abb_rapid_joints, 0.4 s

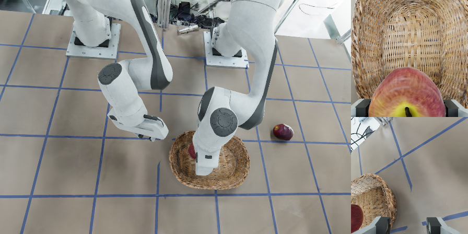R joints 37 30 -7 -114 46 167 57, 599 -53 170, 33 33 -89, -32 -84 -43, 38. L joints -30 37 11 -97 -9 133 -56, 636 143 151, 0 0 -100, 100 -6 0, 70. Camera 809 -25 847, -40 11 -91, 0 99 12
T_ROB_R: MoveAbsJ [37.1,30.1,-6.8,-113.6,46.1,166.9,57.4], vmax, fine, tool0;
T_ROB_R: g_MoveTo 38.3;
T_ROB_L: MoveAbsJ [-30.0,36.8,11.4,-97.3,-9.0,133.3,-56.3], vmax, fine, tool0;
T_ROB_L: g_MoveTo 69.7;

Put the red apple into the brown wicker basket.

T_ROB_R: g_MoveTo 40.0;
T_ROB_L: MoveAbsJ [-30.2,42.9,11.0,-92.3,-10.3,134.0,-57.8], vmax, fine, tool0;
T_ROB_L: g_MoveTo 65.1;
